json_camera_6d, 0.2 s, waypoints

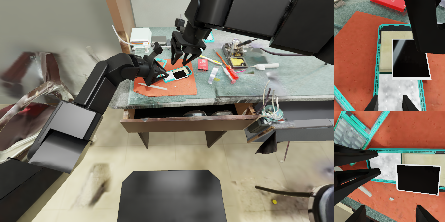R 44 -179 492, -32 54 78, 89 -10 44, 44. L -8 -152 545, 76 -3 65, 40 80 -44, 22. Base. Camera 429, 0 -49 -87
{"right": {"position": [0.044, -0.179, 0.492], "rotation": [-0.313, -0.839, 0.445, 0.892, -0.100, 0.440], "gripper": 0.044}, "left": {"position": [-0.008, -0.152, 0.545], "rotation": [0.505, -0.595, -0.626, 0.404, 0.803, -0.437], "gripper": 0.022}, "base": [0.000, 0.000, 0.000]}

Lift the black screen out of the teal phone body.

{"right": {"position": [0.043, -0.179, 0.491], "rotation": [-0.318, -0.839, 0.442, 0.891, -0.105, 0.442], "gripper": 0.046}, "left": {"position": [-0.008, -0.152, 0.545], "rotation": [0.505, -0.595, -0.626, 0.404, 0.803, -0.437], "gripper": 0.021}, "base": [0.000, 0.000, 0.001]}
